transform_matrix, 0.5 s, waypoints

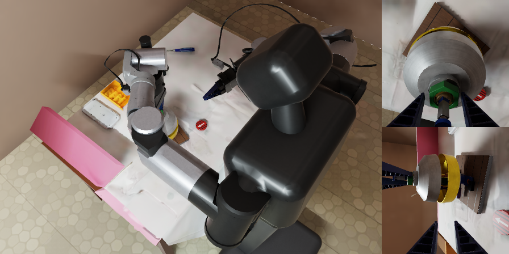R 364 -182 153, 41 85 -33, 1 -37 -93, 22. L 444 5 185, -1 2 -100, 34 -94 -2, 47. Camera -42 415 1153, 32 -39 -86, -78 -62 -1
right matrix: 0.911 0.008 0.413 0.364 -0.382 -0.366 0.849 -0.182 0.158 -0.931 -0.330 0.153; gripper: 0.022
left matrix: 0.941 0.338 -0.011 0.444 0.338 -0.941 0.016 0.005 -0.005 -0.019 -1.000 0.185; gripper: 0.047

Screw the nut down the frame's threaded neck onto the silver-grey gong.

left matrix: 0.219 0.976 -0.007 0.444 0.976 -0.218 0.012 0.004 0.010 -0.010 -1.000 0.187; gripper: 0.048
